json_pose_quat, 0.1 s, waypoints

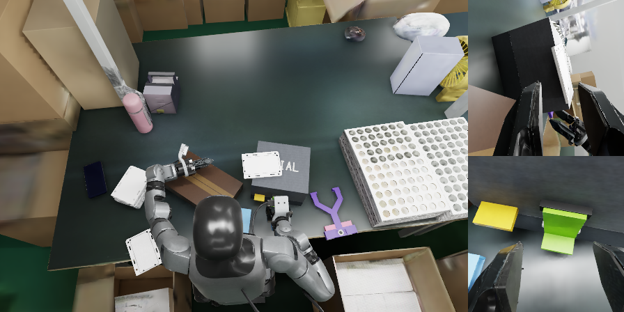R 203 -184 82, 76 0 -65, -1 -100 -1, 56. L 365 61 163, 30 -95 -11, -26 -19 95, 29. Camera -131 -30 1120, 47 0 -88, -5 -100 -2
{"right": {"position": [0.203, -0.184, 0.082], "rotation": [0.002, -0.907, 0.006, -0.421], "gripper": 0.056}, "left": {"position": [0.365, 0.061, 0.163], "rotation": [0.637, 0.744, -0.004, 0.202], "gripper": 0.029}}

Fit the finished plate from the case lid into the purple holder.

{"right": {"position": [0.203, -0.186, 0.075], "rotation": [-0.006, -0.911, 0.015, -0.413]}, "left": {"position": [0.369, 0.045, 0.173], "rotation": [0.641, 0.738, -0.013, 0.211], "gripper": 0.028}}
